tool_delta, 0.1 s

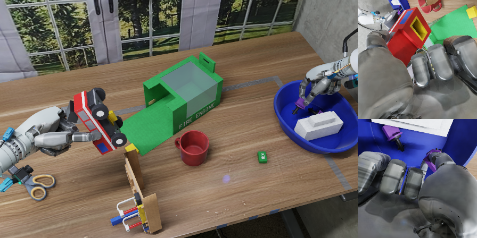R 404 765 657, -17 91 -39, -15 -41 -90, 5, tips -50 -154 229, -49 -168 230, -23 -143 136, -2 -144 133, 17 -151 126. L -175 545 390, 91 42 -1, -19 44 88, 46, tips -80 138 220, -88 205 222, -45 148 126, -24 150 123, -4 157 116. Camera 852, 0 79 61, 100 0 0

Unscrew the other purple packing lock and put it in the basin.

R503496511499501500495t499501500i500500500 L500500500500500500459t500500500i500500500r500500500
